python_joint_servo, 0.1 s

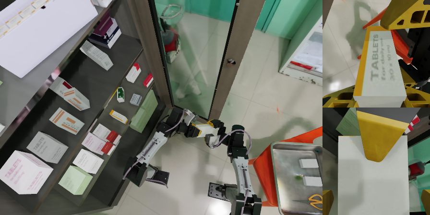R joints 8 71 45 -15 -52 -83, 297 -57 197, 36 85 -39, 72 2 69, 93. L joints -20 81 61 -29 49 -9, 287 -6 207, 16 -85 -50, -57 -49 66, 27. Camera -14 -2 1273, 34 20 -92, 23 -97 -13
right.servo_j([0.133, 1.242, 0.791, -0.254, -0.912, -1.448])
right.gripper.move(0.093)
left.servo_j([-0.348, 1.405, 1.058, -0.504, 0.851, -0.159])
left.gripper.move(0.027)

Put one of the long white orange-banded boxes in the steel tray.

right.servo_j([0.162, 1.276, 0.788, -0.229, -0.861, -1.405])
right.gripper.move(0.094)
left.servo_j([-0.344, 1.403, 1.051, -0.502, 0.846, -0.162])
left.gripper.move(0.000)
